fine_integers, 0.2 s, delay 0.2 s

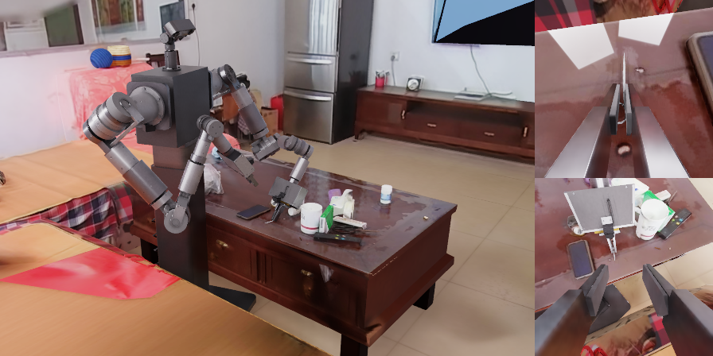R 329 -27 211, 39 44 -81, 76 -65 1, 35. L 378 90 19, -30 -49 -82, -86 51 1, 5. Camera 991 -1675 873, -32 88 -34, 94 34 0
32920,-2707,21100,-25164,-11569,-8244,3468,37813,9009,1944,12718,-22424,3940,520

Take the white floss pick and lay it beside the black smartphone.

32912,-2690,21108,-25161,-11566,-8245,3494,37848,8935,1631,12709,-22414,3910,0
